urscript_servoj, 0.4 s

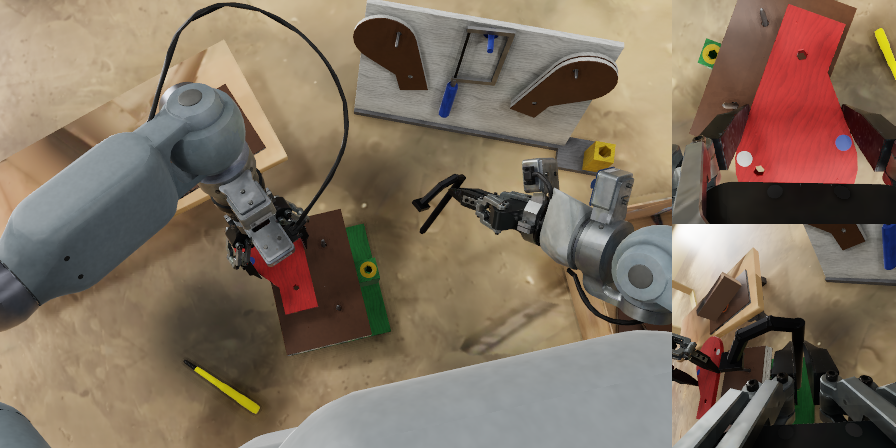R joints -95 30 15 117 82 -11 3, 339 -176 250, 59 53 -61, 12 -81 -58, 10. L joints 12 -53 50 -89 12 -18 81, 306 84 191, -38 -17 -91, -38 92 -1, 77. Camera 112 45 1191, 22 -5 -97, -21 -98 0
servoj([-1.6630, 0.5180, 0.2561, 2.0461, 1.4372, -0.1930, 0.0457]) # right
rq_move(230) # right
servoj([0.2131, -0.9318, 0.8771, -1.5573, 0.2052, -0.3092, 1.4156]) # left
rq_move(61) # left

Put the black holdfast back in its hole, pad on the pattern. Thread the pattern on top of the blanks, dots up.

servoj([-1.7501, 0.4242, 0.1792, 2.0759, 0.8904, 0.0528, 0.0280]) # right
rq_move(255) # right
servoj([0.1262, -0.9202, 0.9918, -1.5570, 0.1610, -0.2962, 1.3539]) # left
rq_move(163) # left
